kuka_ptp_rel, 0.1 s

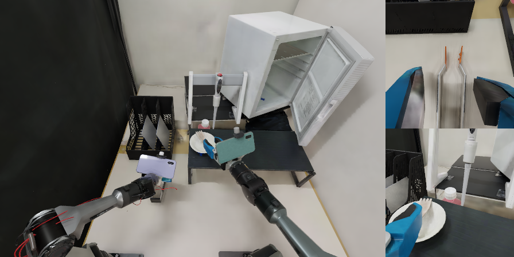R joints 20 62 -41 -6 -4 145, 401 -126 277, 91 34 -23, 34 -94 -2, 35. L joints -43 86 -49 47 38 62, 340 125 85, 63 -2 -78, -4 -100 -1, 84. Camera -98 -31 885, 69 -2 -72, -1 -100 2

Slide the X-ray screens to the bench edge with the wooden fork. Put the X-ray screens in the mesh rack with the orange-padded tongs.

R: GRIP(35.9)
L: PTP_REL {A1 0.04, A2 -0.03, A3 -0.15, A4 -0.16, A5 0.10, A6 0.24}
L: GRIP(84.8)
